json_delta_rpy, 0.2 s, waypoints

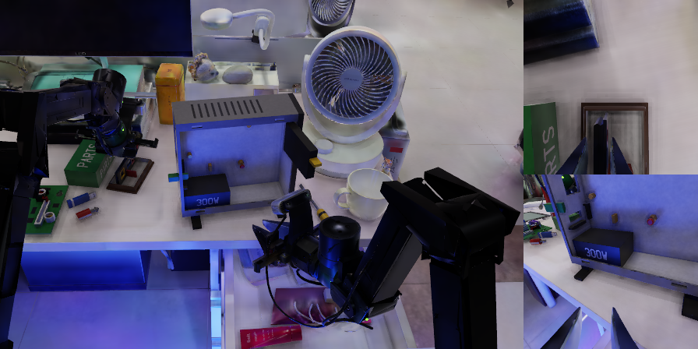R 365 -20 70, 65 73 -20, 73 -67 -12, 22. L 573 299 41, 48 -3 -88, -7 -100 0, 17. Camera -246 -40 699, 77 4 -64, 9 -99 5

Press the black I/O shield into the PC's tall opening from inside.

{"right": {"position": {"x": -10.1, "y": 28.6, "z": 7.0}, "rotation": {"roll": 2.8, "pitch": -1.2, "yaw": 3.4}, "grip": 0.23}, "left": {"position": {"x": 1.1, "y": -0.1, "z": -4.9}, "rotation": {"roll": 0.0, "pitch": 0.1, "yaw": -0.5}}}
